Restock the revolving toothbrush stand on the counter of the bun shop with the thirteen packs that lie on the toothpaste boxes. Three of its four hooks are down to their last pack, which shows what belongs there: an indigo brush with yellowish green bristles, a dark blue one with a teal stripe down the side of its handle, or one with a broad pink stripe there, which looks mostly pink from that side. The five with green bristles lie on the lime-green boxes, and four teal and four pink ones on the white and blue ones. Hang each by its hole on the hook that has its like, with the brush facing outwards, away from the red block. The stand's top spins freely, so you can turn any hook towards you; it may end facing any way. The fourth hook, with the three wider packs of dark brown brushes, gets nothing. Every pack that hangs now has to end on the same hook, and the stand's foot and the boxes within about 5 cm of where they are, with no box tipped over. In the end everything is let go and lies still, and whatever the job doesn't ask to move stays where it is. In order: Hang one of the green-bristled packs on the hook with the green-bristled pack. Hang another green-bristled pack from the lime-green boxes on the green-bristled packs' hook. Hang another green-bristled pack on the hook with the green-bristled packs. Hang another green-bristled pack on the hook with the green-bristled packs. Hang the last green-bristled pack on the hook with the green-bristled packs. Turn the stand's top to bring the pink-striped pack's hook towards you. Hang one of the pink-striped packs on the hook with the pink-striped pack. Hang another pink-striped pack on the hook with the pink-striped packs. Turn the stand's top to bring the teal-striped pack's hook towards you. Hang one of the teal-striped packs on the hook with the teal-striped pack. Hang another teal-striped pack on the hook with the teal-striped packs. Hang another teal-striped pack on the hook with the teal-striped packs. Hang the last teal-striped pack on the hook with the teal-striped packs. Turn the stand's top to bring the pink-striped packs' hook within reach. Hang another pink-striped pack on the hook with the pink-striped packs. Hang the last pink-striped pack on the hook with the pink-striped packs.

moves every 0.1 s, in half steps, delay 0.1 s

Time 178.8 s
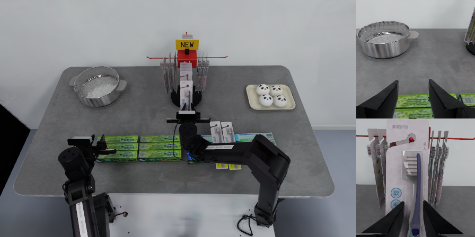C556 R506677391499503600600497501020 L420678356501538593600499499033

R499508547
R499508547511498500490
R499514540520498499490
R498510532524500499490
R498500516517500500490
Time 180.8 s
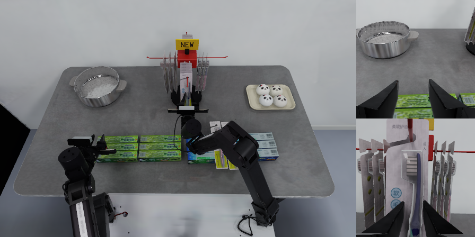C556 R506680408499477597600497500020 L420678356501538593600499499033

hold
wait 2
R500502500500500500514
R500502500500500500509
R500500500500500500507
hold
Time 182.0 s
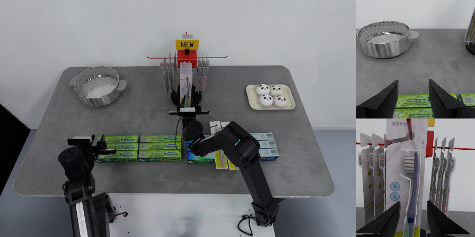C556 R508681405496479598600494503029 L420678356501538593600499499033

R533474492499482502500
R553478513494474498500
R563474521492476499500
R556476522490472498505
R551478523488466497505
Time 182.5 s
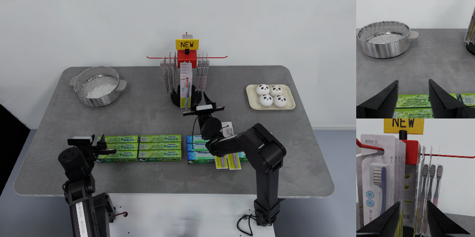C556 R521675405478484596598493521031 L420678356501538593600499499033

R549480522490472498500
R547482523490472498500
R546482525489466496500
R544478524491472496500
R542476525490470498500
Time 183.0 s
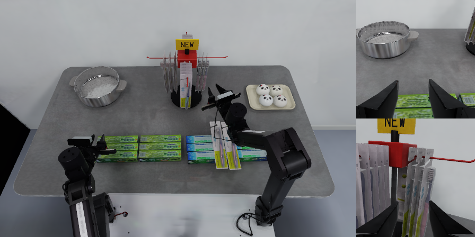C556 R533671411459491591591492541034 L420678356501538593600499499033

R545476529488466497500
R544478524491474496500
R542480525491472496506
R539480531489466496506
R540484529491474496500
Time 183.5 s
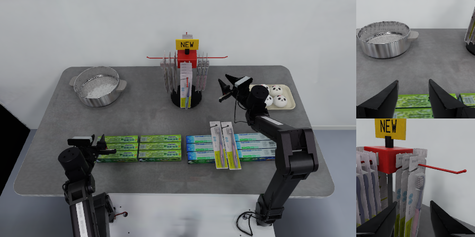C556 R544665418439499579579494561037 L420678356501538593600499499033

R536486529489474496500
R531484530489470496500
R538484530491474496500
R522494515493484497500
R512496513493486497505
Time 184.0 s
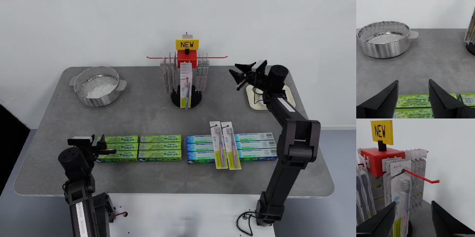C556 R553661426425506565565497576039 L420678356501538593600499499033

R512492518494486498505
R519492518496488499500
R516496515496490499500
R511496511496492499500
R509496510496492499500
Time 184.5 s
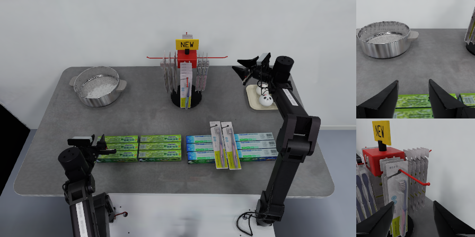C556 R556659430419509557557499582043 L420678356501538593600499499033

R511496511496494499500
R512496509496494499500
R510496508498494499500
R507500505
R504502501
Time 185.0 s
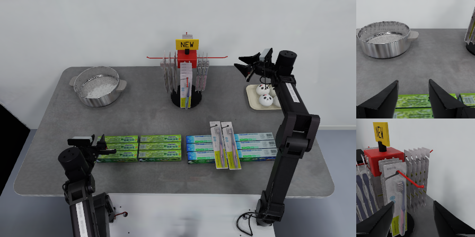C556 R558658433416510553553500585043 L420678356501538593600499499033

hold
R504498501
R504498501
hold
hold
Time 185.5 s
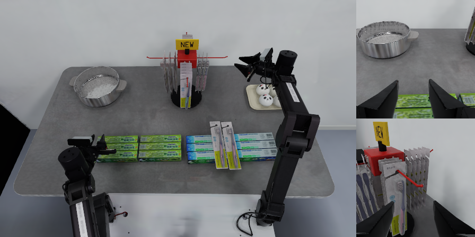C556 R558658433416510552553500585043 L420678356501538593600499499033

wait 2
R476504518
R453506531
R443510535498498499500
R461504523
R475504520498502499487
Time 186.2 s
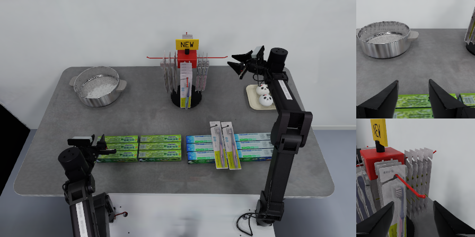C556 R550659438415511551551499586043 L420678356501538593600499499033

R477504521500502500487
R473506519497502501493
R474506516
R481502514
R485502511
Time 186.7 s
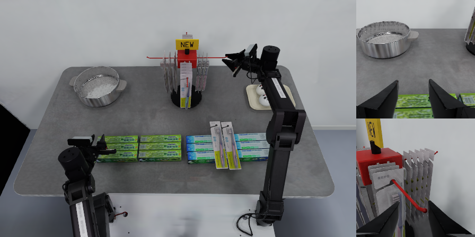C556 R545660442415511551551499586031 L420678356501538593600499499033

R486504509
R485504511
R485504511
R490504509
R494504504
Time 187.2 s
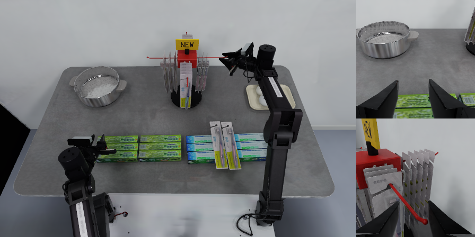C556 R542660444415511551551499586031 L420678356501538593600499499033

R497502503
hold
hold
hold
hold
hold
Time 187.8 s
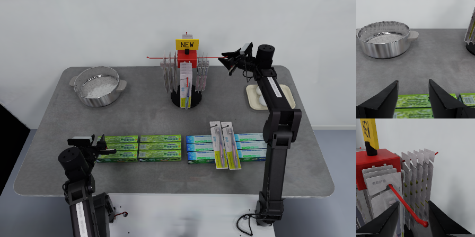C556 R542660444415511551552500586031 L420678356501538593600499499033

R501500498
R501502496500504500500
R501500492501506498500
R500490489503508499500
R499482487505508498500
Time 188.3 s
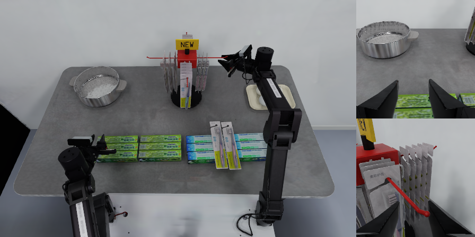C556 R542663443416513554554502584031 L420678356501538593600499499033

R501484487503510497500
R500488485503510499500
R500488485503508499500
R498488482503508499500
R499488480503508499500
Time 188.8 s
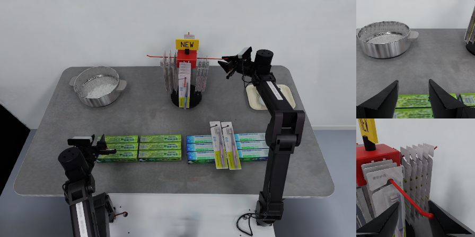C556 R542662440421514559560501580031 L420678356501538593600499499033

R497488480503508499500
R497488480503508499500
R496488477503508497500
R496486477503508497500
R494486476503508499500
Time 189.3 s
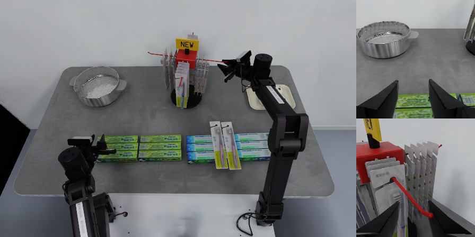C556 R541663435425516564565501576031 L420678356501538593600499499033

R494488476503508499500
R493488474503510499495
R491488473503510499495
R490486472503510499500
R490486472503510499500
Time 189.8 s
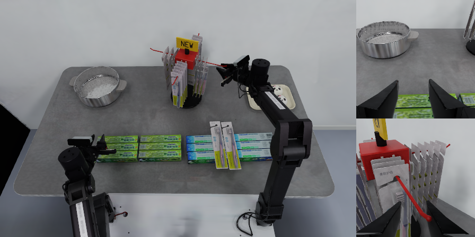C556 R539663430430518569571501571027 L420678356501538593600499499033

R488486470503512499500
R485488468503512499500
R481486467503514499500
R480486464503514499500
R475486464501516498494
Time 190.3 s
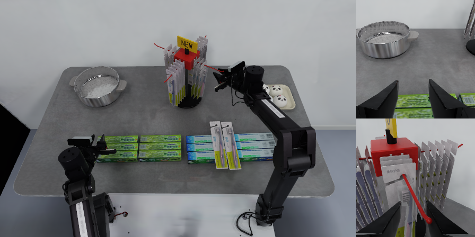C556 R535663422437520575577500564027 L420678356501538593600499499033

R477488467501516498494
R481490473503514499500
R485492479503510499500
R487488484503510499500
R488486487502508501500
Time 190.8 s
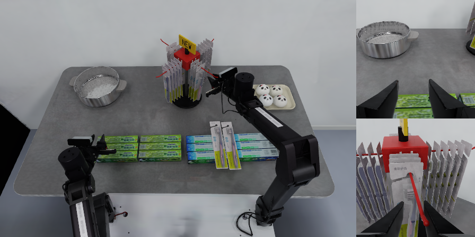C556 R529663415445522581583499556022 L420678356501538593600499499033

R492488488502506501500
R492490488502506501500
R493490486502506501500
R491490486
R496490490502504501500
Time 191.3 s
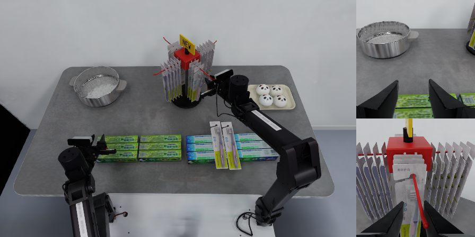C556 R526662413449522583585499553022 L420678356501538593600499499033

R498490495
R501488496
R503488497
R503488497
R503488497
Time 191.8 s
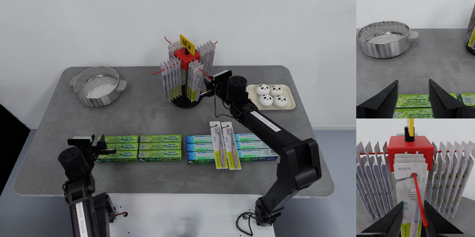C556 R525662412450523584586499552022 L420678356501538593600499499033

R503492499
hold
hold
hold
R515492474502500501510
R529486449500500500510
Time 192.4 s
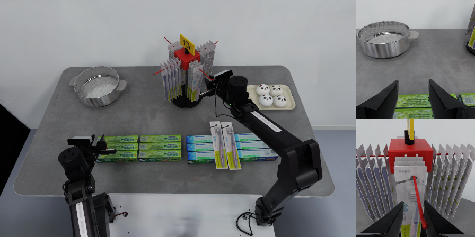C556 R526661411450522584586499551024 L420678356501538593600499499033

R530482447502500501506
R527496444494500498510
R528512436487502495510
R524512445487502495506
R518532455479508494500
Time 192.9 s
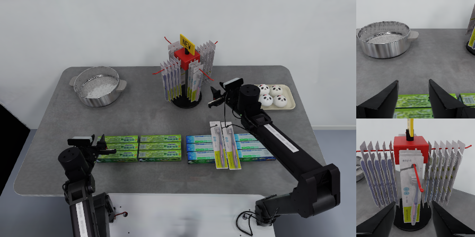C556 R533658397452524584587499550040 L420678356501538593600499499033

R514556460467512491500
R511566457461514489500
R511564457461516489500
R511560455461516489496
R511560455461516489500
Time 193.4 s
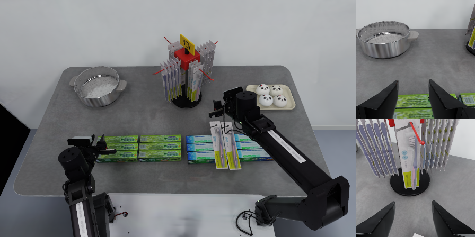C556 R536670388462547580591504541040 L420678356501538593600499499033

R512560453461516489500
R512560453463516490500
R514562454461516489500
R514562454461516489500
R512560453461518489494
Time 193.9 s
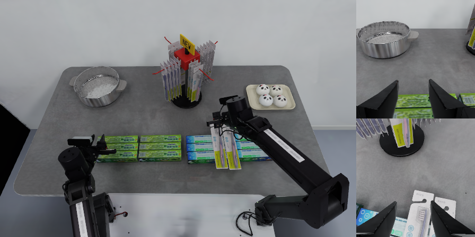C556 R539683377476572566596507528037 L420678356501538593600499499033

R512560453461518489494
R514556454464516488500
R513550458468514489500
R509536467475510492500
R506532479483508493500
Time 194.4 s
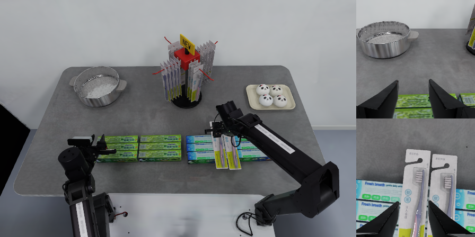C556 R541696368489588545599505515032 L420678356501538593600499499033

R505530487489506496500
R504528491491504496500
R505522493493504497500
R502520494493502497500
R501518496493502497500
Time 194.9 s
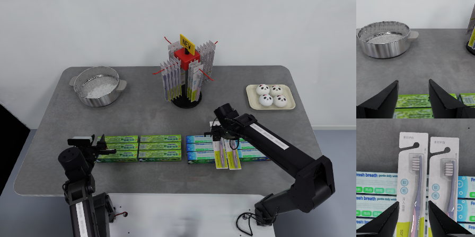C556 R542701365493592539599504510032 L420678356501538593600499499033

R502518494493502497500
R502518494494502498500
R502516494494502498500
R501510496
R501504496
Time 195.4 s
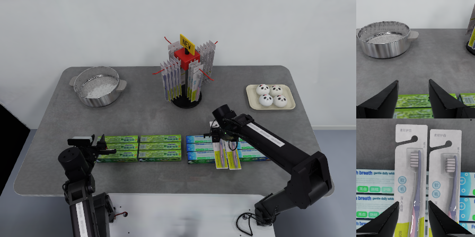C556 R542705365495593535600502509032 L420678356501538593600499499033

R501502496
R501502496
hold
hold
hold
hold
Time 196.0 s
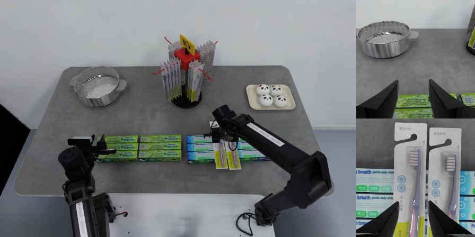C556 R542705365495594535600502509032 L420678356501538593600499499033

hold
R500518506
R499532513
R499534514501502498500
R497520514
R499516513
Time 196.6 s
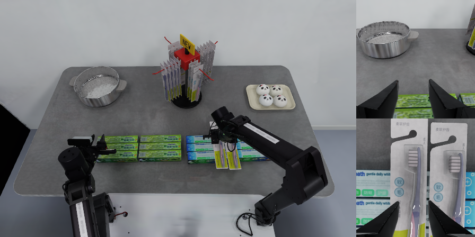C556 R542711366496594533600502508032 L420678356501538593600499499033

R500514511
R503514510
R503514510
R503514510
R501514509
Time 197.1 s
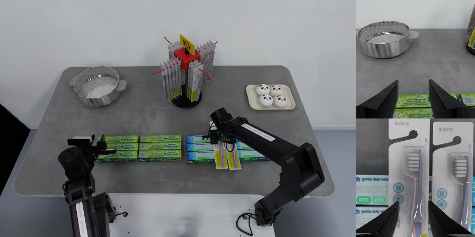C556 R542714367496594534600502507032 L420678356501538593600499499033

R501510509
R501504507
R502500505
R503500503501498498468
R503500503501498498468
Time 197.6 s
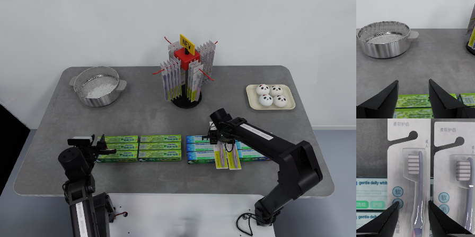C556 R541716368496594534600502507026 L420678356501538593600499499033

R501500503500500500480
R501500503502500501480
R502500501502500501480
hold
hold
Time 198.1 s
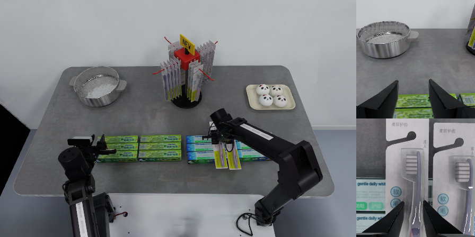C556 R542716368496594534600502507020 L420678356501538593600499499033

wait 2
R500460504506498502490
R501422509511494504490
R501406520522488509490
R503418520530484510490
R501432524534482511490
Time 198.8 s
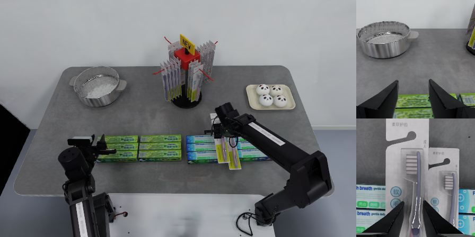C556 R542702371491589544599505512020 L420678356501538593600499499033

R497434529535482514490
R496438533537482515490
R494442532540480514490
R494446532540480514490
R494446532541480516490
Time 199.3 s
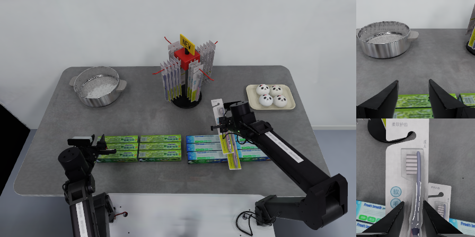C556 R544688377474570567596509528020 L420678356501538593600499499033

R494450532541480516490
R492452531542478514490
R492456531542478514490
R492456531543480515490
R493460529543480515490
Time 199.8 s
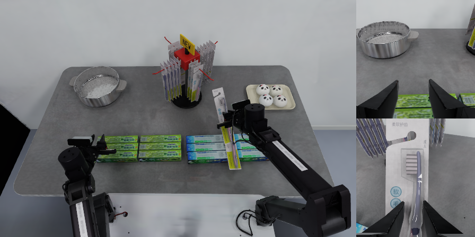C556 R544681383459547578590509542020 L420678356501538593600499499033

R493464529543478515490
R493472527543478515490
R494476526543478515490
R489478523536484512490
R484480519525488508490
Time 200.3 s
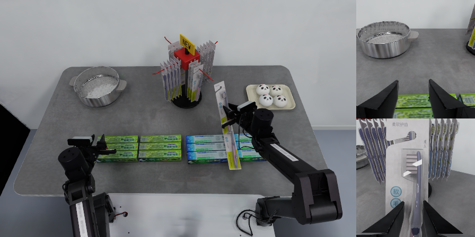C556 R545679390445519581583504556020 L420678356501538593600499499033

R485484516517492505490
R488490514511494504490
R489492513511494504490
R489492513510494506490
R489494513509494506490
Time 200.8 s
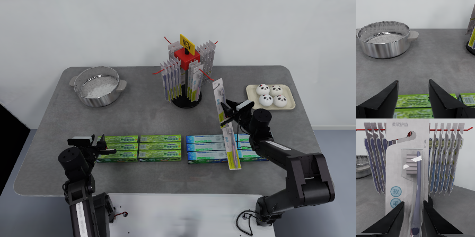C556 R542678394441508580580500559021 L420678356501538593600499499033

R491492507507496503490
R493492501506496502490
R496494500
R494496498
R496496499
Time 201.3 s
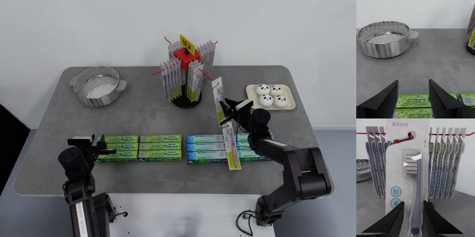C556 R542678395439505579580499561021 L420678356501538593600499499033

R496496499
R496496499
hold
hold
hold
